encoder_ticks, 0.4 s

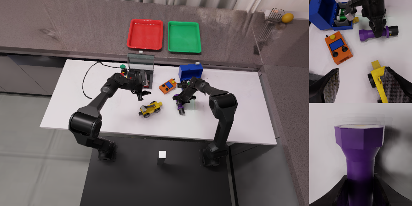R joints 16 117 -70 23 51 -13, 326 -125 26, -9 29 -95, 25 -92 -31, 30. L joints -15 84 -59 -53 50 95, 309 80 216, 29 -67 -69, -96 -22 -19, 54. Camera -179 37 995, 46 0 -89, 5 -100 2
2228,3376,1253,2306,2623,1903,30,1876,3004,1375,1447,2614,3133,54

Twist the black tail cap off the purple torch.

2227,3343,1229,2293,2680,1935,0,1876,3004,1375,1447,2614,3133,56
